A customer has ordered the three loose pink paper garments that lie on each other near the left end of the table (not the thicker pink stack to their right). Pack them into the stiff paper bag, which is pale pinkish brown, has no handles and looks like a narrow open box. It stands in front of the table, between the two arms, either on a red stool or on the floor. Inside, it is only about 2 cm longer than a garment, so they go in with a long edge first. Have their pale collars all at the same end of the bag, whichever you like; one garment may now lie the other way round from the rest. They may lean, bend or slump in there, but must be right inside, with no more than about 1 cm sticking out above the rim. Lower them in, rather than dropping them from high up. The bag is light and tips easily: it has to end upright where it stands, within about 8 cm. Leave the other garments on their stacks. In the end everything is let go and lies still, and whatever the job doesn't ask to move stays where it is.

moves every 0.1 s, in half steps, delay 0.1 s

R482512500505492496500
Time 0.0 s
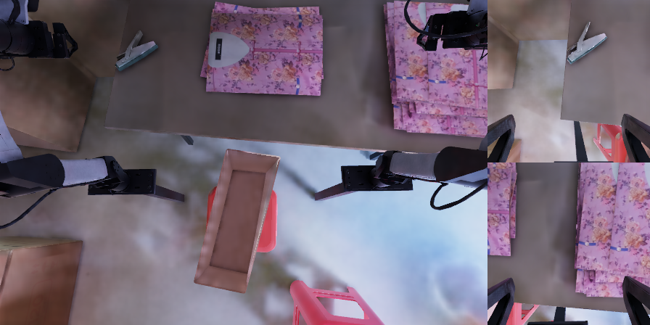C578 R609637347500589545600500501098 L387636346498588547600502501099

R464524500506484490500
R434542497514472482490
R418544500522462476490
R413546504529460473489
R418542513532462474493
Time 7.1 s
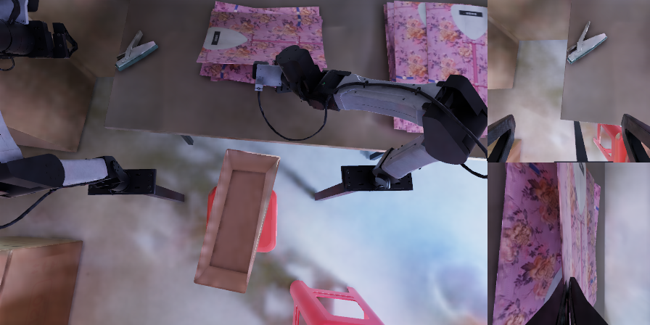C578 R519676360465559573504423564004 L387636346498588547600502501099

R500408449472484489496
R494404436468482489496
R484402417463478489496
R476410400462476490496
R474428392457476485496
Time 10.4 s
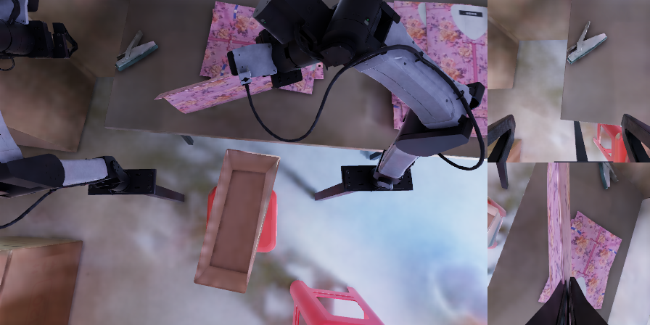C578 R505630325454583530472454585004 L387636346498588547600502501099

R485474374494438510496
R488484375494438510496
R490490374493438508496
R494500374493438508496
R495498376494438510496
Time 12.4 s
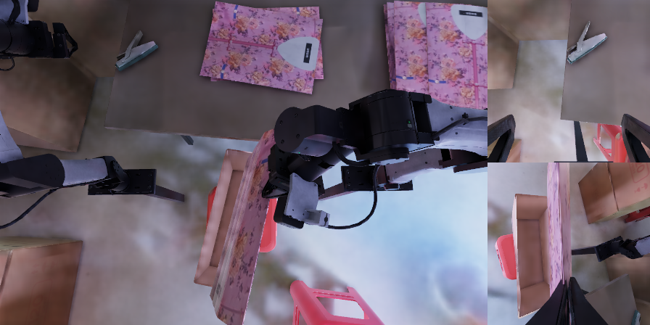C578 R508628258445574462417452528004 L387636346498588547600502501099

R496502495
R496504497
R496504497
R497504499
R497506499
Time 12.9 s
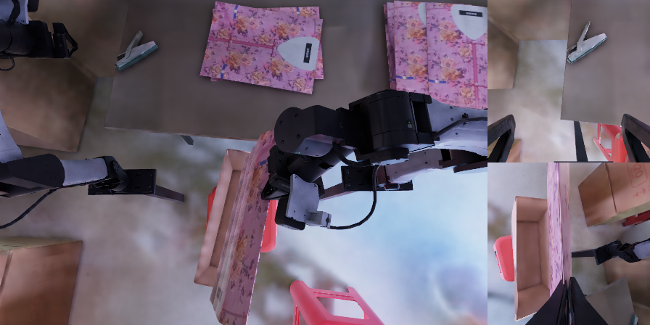C578 R507628257445573460417451526004 L387636346498588547600502501099

R498506501
R498506501
R498506501
R498504501
R498504501
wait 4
R501510502
R502520504
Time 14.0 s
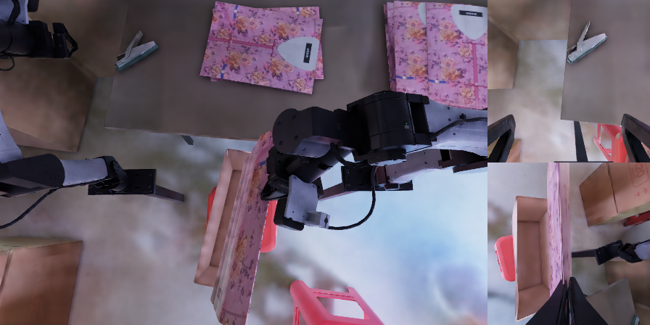C578 R507629257445573460416452526004 L387636346498588547600502501099

R505534506
R509534509498502505496
R512528512498502510496
R511522513497502512496
R503518516497502512496
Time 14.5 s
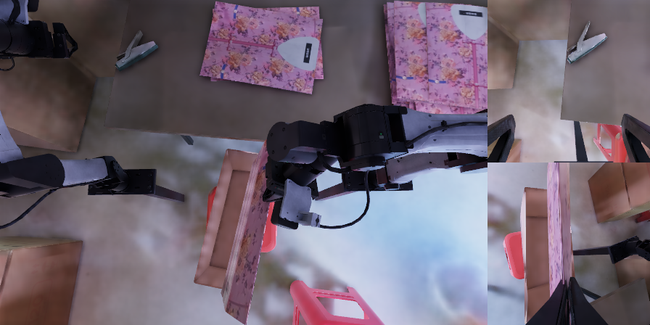C578 R509641258450577460414457526004 L387636346498588547600502501099

R498520519496500511496
R496522520497498508496
R497522521497498508496
R498522519499496507496
R498524514498496505496
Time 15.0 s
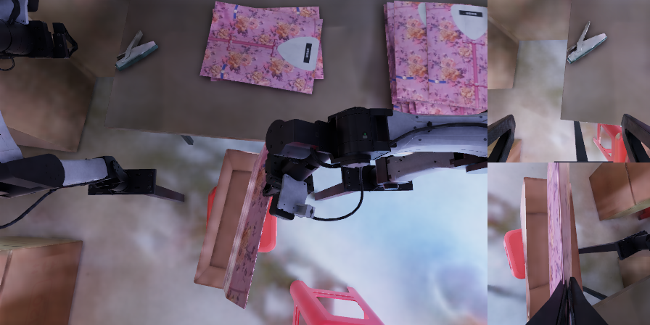C578 R509651261450577460413459528004 L387636346498588547600502501099

R495524503502496504496
R491528491503496501496
R486542480506498495496
R483560475510498488496
R482578473512500483496
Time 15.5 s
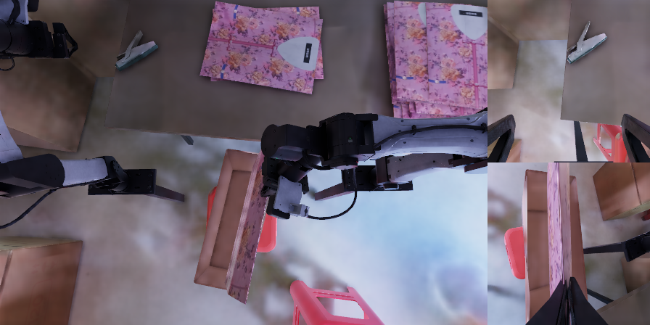C578 R508659260453578459412460526004 L387636346498588547600502501099

R482584477514504482496
R481586485512506483496
R481588489510506484496
R481598498506506486496
R484606503505506487496
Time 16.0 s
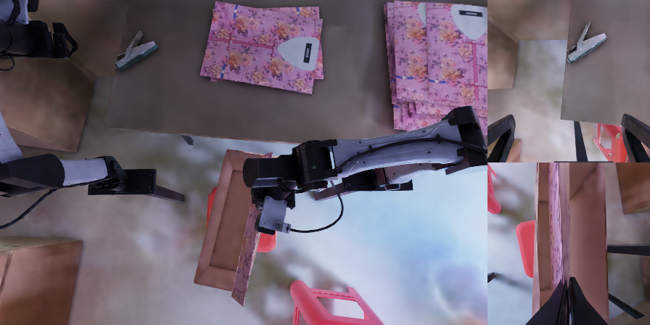C578 R506677254465586463407471522004 L387636346498588547600502501099

R486608507502504490496
R484608508500504491496
R481604507498504492496
R480604505498502492496
R484586503
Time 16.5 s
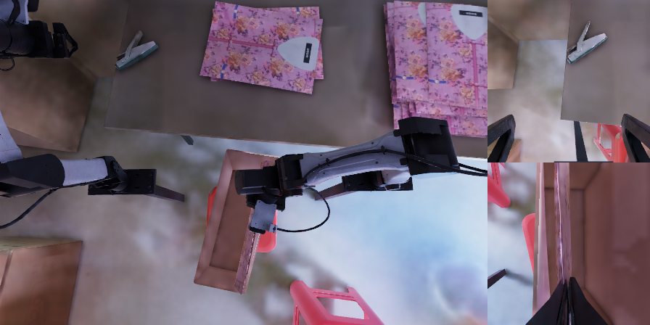C578 R505701254474590464404481522004 L387636346498588547600502501099

R487568504
R488544503
R488534503
R495524503
R502520504
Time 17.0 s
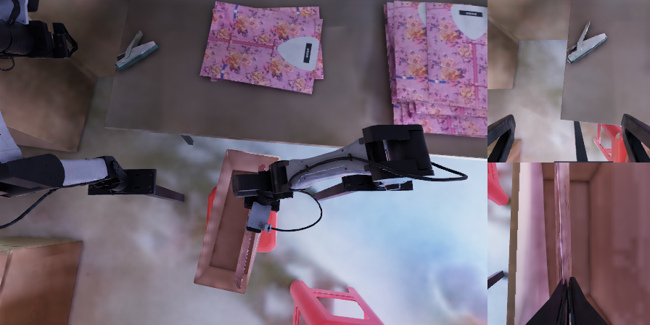C578 R503713254474590464404482522004 L387636346498588547600502501099

R507516505498502496514
R507512505497502495513
R507510505497502495510
R509508505497502495500
R509508505499502494500
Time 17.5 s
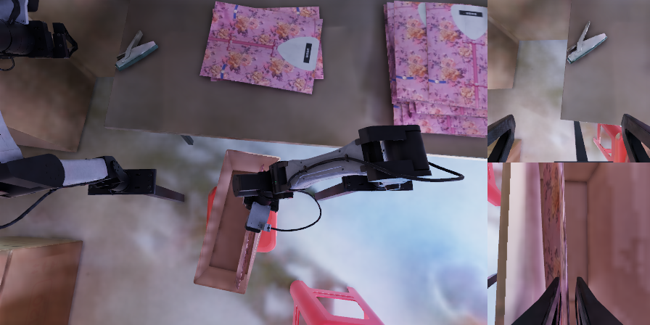C578 R502715254473589464405480522016 L387636346498588547600502501099

R510508506499502494500
R509508505499502494500
R509506505
R507504501
R506502499
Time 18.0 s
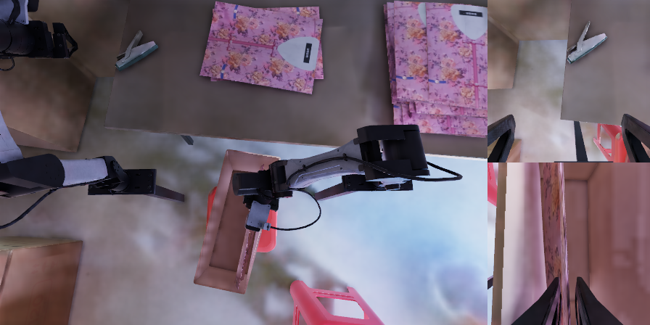C578 R503716254474589464405481523016 L387636346498588547600502501099

R506502499
hold
hold
hold
hold
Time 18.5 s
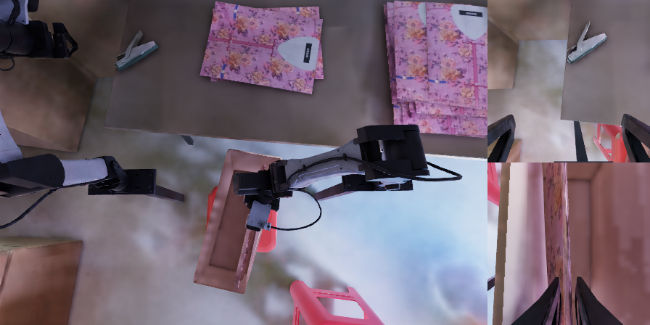C578 R504716255475590464404483524016 L387636346498588547600502501099

R505480502
R512460503
R521424506
R523388507
R526372521500502509500 L522512500504508505500
R525374532500504509500 L546522502506518508500
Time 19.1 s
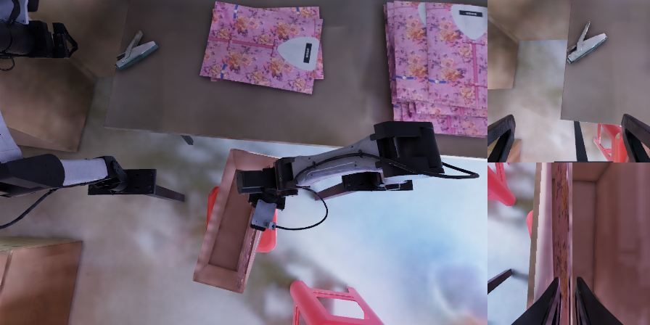C578 R508708255477590464404486524016 L387636346498588547600502500099

R529392573500518509500 L580540504513530514491
R536408605501530511500 L597544508520538519491
R542420631502540513507 L606550513527540523490
R549432636503542512507 L606546522531538523494
R548440635503540512506 L605544529534536524491
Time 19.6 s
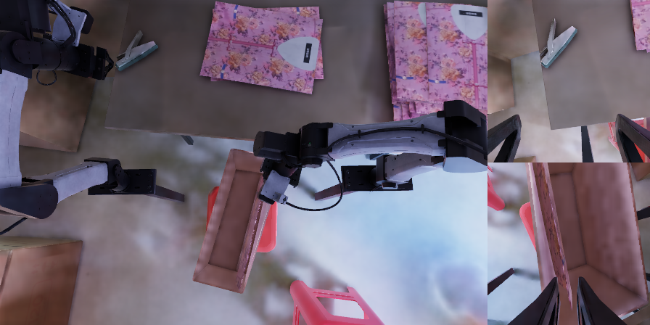C578 R514690275465589469412481544021 L407647344505586550595511472086

R547442633503538512500 L604542532536536523494
R548442635503538512500 L605540533535536521491
R547440633503536512500 L605538533536536520494
R549434628504536513506 L610536533536538520491
R546426627508536516506 L614542533535540521494
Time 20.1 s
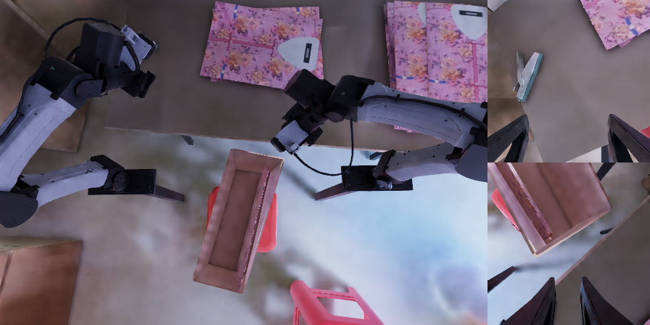C578 R525682304455588483433479571026 L431660345512579560579529446072

R557424617511536519506 L617544534535542521491
R567428610511536519500 L619542533535542521494
R581434598513536518500 L621540530536544520491
R589436592517536516500 L625540528536544518494
R604440581519536517500 L624542526536546518491
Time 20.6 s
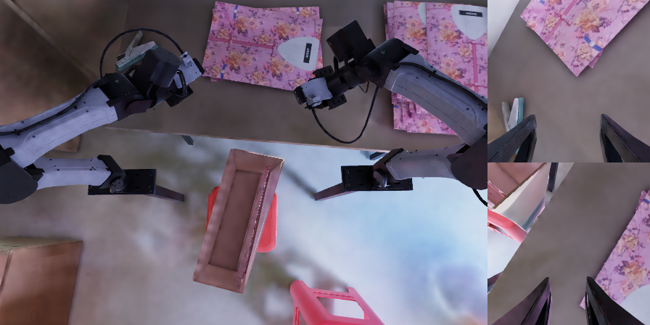C578 R541674329446584500461475589032 L455674347521573565552548429058

R614442574523538515500 L626542525533546517494
R623448565523538515500 L628542525533548517491
R629460555520536513500 L630540521533550517494
R632468551517536512500 L635534521535550516491
R632470551519534511500 L645524523535552512494
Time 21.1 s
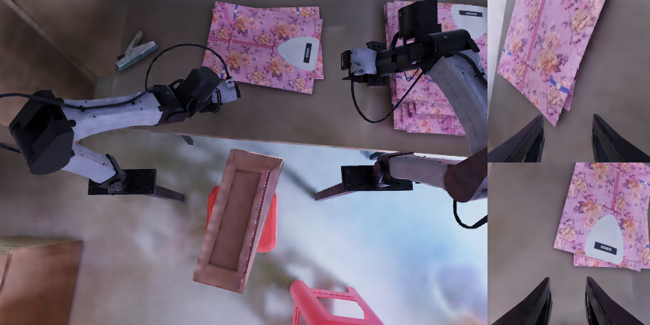C578 R568667345445579527497465594033 L478689348531569565518563424044

R615468544518530509500 L638512524533548508493
R599468543520524508500 L625510519529544506500
R569468537516516506500 L597502513522536505500
R550466534517510503500 L576500510517528503500
R525466524518502500500 L550492507513518500500
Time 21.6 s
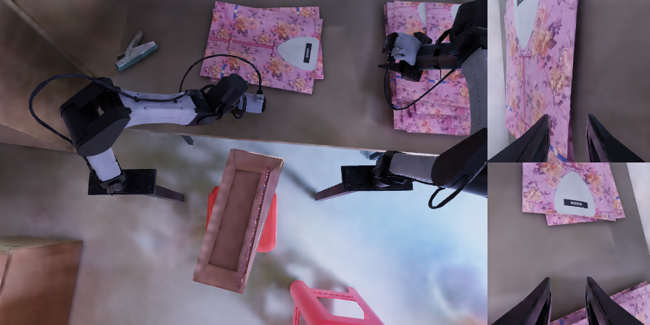C578 R591666353449574544522463590033 L499697351542564564492573432036

R511470517515498499500 L533490504510512497500
R503472514514496497500 L523490502505508497500
R503474514514496497500 L521492501503506496500
R503474514513496496500 L518494500503504496500
R503474514513498496500 L518494500
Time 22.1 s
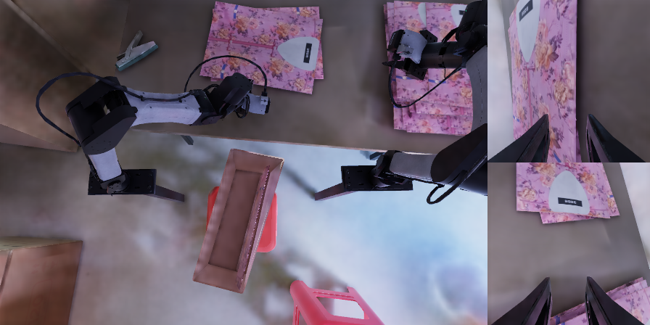C578 R593665354449573545524461589033 L502697351545562564487576436036

R503476512512498497500 L516494501
R502484508508498498500 L512496501
R500490504 L505498502
R500494500
hold
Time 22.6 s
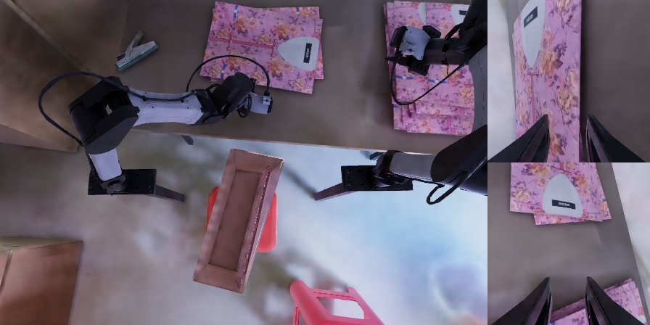C578 R593662356449571548522457587033 L504696352547561564488576437036

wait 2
L501514511
L505526520
L507536528
L507536532
L502524532
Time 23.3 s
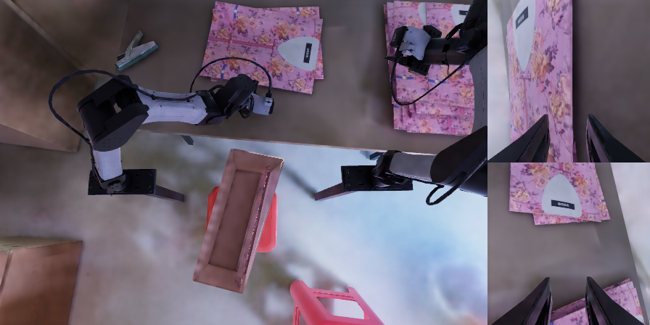C578 R593662356449571549522456587033 L506701353547562563486576436036

L501512529
L502504523
L503504521
L501506520
L499510521
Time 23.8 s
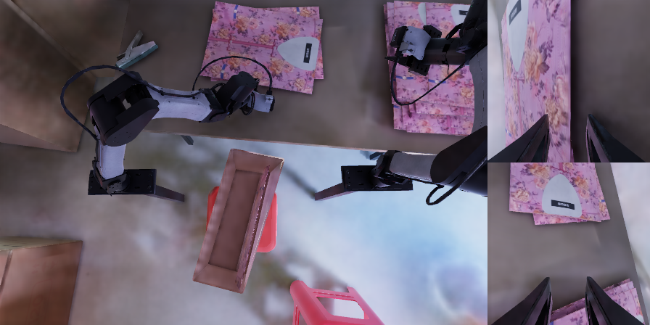C578 R593662356449571549522456587033 L507705357547561564487576437036

L498508528
L499502534
L498502537
L497502535
L496504524
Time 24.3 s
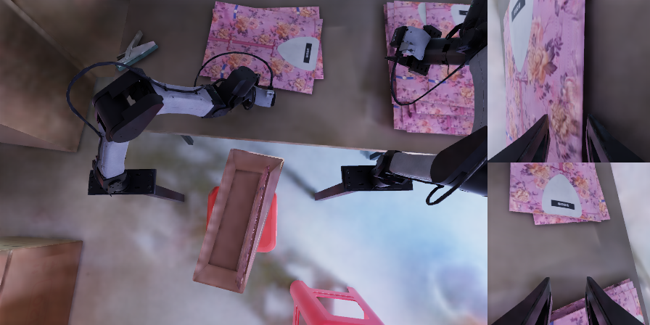C578 R593662356449571549522456587033 L508705362548560564488577437036

L494508514
L493508508496500502479
L491506509496500502479
L491504509497498504475
L490502512499498503485
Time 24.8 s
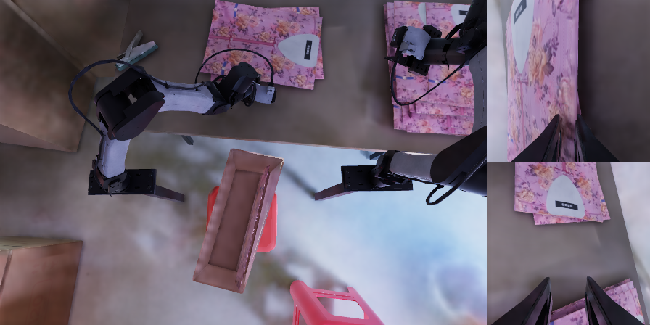C578 R593662356449571549522456587033 L509705364549559564489577437011

L489502505497498504494
L480514496493500508500
L480502496493500508500
L481488498493500508500
L482464500491500509500
